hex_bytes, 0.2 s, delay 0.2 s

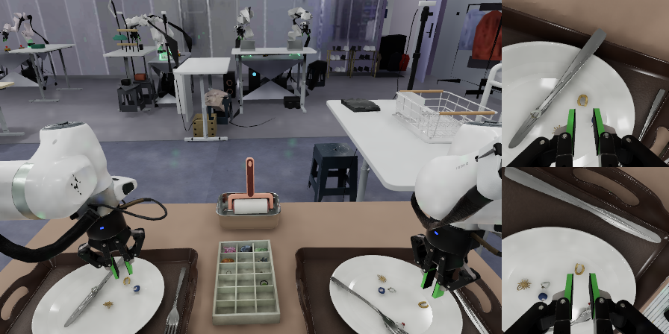R 365 509 483, 0 100 0, 37 0 -93, 23. L -291 516 546, 7 100 5, 94 -9 33, 25. Camera 572, 0 44 90, 100 1 0

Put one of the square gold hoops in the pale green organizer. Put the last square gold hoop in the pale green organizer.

7ED8028127FA7EF888BE2800800800800800800B7D
